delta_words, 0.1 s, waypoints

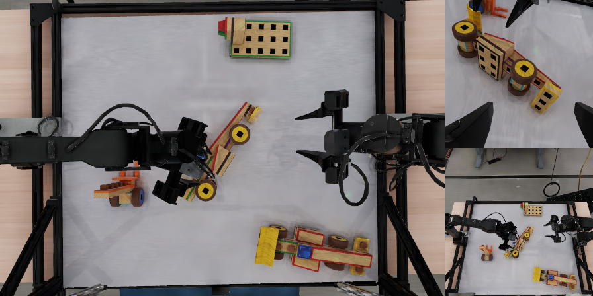R 164 664 30, -78 62 6, -7 -18 98, 65. L -50 732 -42, 55 80 -26, 36 5 93, 70. Camera 858, 0 100 0, 100 0 0

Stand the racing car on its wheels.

R right 3 up 9 near 1 tipnear 1 open 1 L right 8 down 3 away 21 cw 7 tipright 6 open 8
